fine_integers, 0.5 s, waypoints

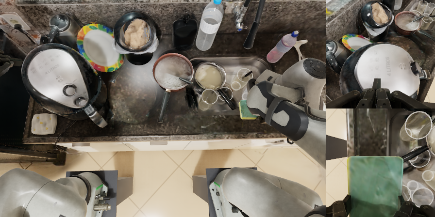R 305 -412 151, -1 2 -100, 100 1 -1, 70. L 410 436 391, 33 -47 -82, -82 -58 0, 1. Camera 71 -21 974, 29 -1 -96, -2 -100 0
30452,-41194,15080,-21904,-22224,-41,7035,40976,43577,39141,24438,-12675,7771,58

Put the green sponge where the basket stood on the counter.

33845,-20293,15379,-22257,-22108,-20,2968,40975,43586,39135,24436,-12675,7777,0
